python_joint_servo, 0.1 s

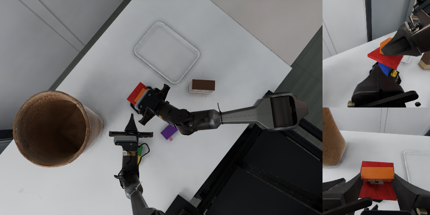R joints 50 117 -89 -51 38 76, 447 14 150, 73 7 -68, 9 -100 0, 60. L joints -7 119 -50 53 -64 -24, 437 96 127, 61 -77 -18, -79 -62 -1, 0. Camera 335 44 938, 5 -6 -100, -77 -64 0
right.servo_j([0.876, 2.044, -1.546, -0.897, 0.658, 1.328])
right.gripper.move(0.060)
left.servo_j([-0.130, 2.083, -0.878, 0.918, -1.123, -0.423])
left.gripper.move(0.000)

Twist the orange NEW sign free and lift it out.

right.servo_j([0.797, 1.975, -1.424, -0.822, 0.412, 1.073])
right.gripper.move(0.019)
